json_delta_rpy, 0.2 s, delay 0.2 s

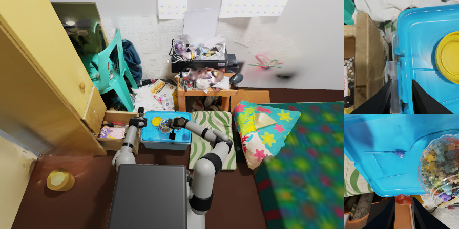R 507 -41 130, 38 -9 -92, 19 98 -1, 21. L 573 220 71, 56 -5 -83, -11 -99 -1, 24. Camera -166 -32 1327, 54 1 -84, 3 -100 0

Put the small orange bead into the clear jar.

{"right": {"position": {"x": 6.0, "y": 37.3, "z": 1.7}, "rotation": {"roll": 0.1, "pitch": -0.7, "yaw": -6.6}, "grip": 0.06}, "left": {"position": {"x": 0.0, "y": -0.4, "z": 0.6}}}
